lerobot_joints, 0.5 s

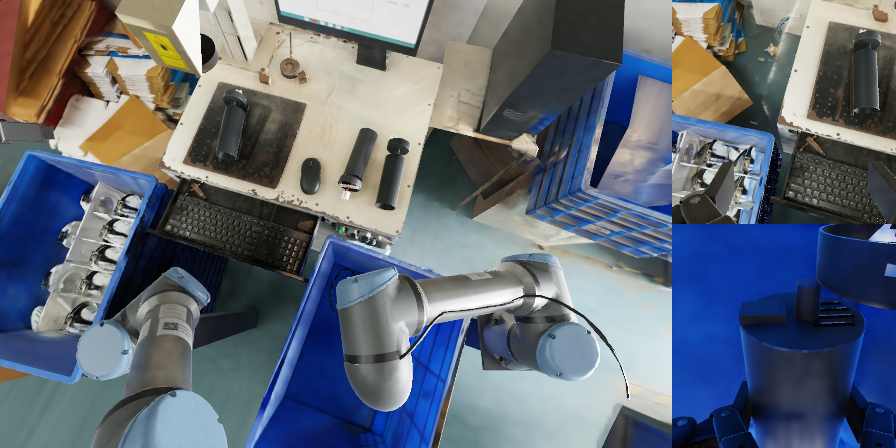R joints 7 -160 -123 -10 89 29, 98 -164 -357, 7 -39 -92, 92 -34 22, 62. L joints -46 -53 -111 -84 70 41, 376 529 414, 49 0 -87, -2 -100 -1, 88. Camera 102 1 868, 24 0 -97, 0 -100 0
{"right_j1.pos": 7.3, "right_j2.pos": -160.1, "right_j3.pos": -123.0, "right_j4.pos": -10.2, "right_j5.pos": 89.0, "right_j6.pos": 29.3, "right_grip.pos": 70, "left_j1.pos": -45.7, "left_j2.pos": -53.1, "left_j3.pos": -111.2, "left_j4.pos": -83.8, "left_j5.pos": 69.9, "left_j6.pos": 40.8, "left_grip.pos": 100}

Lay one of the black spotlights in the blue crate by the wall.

{"right_j1.pos": 6.6, "right_j2.pos": -163.7, "right_j3.pos": -120.5, "right_j4.pos": -9.3, "right_j5.pos": 88.8, "right_j6.pos": 28.7, "right_grip.pos": 25, "left_j1.pos": -45.7, "left_j2.pos": -53.1, "left_j3.pos": -111.2, "left_j4.pos": -83.8, "left_j5.pos": 69.9, "left_j6.pos": 40.8, "left_grip.pos": 100}
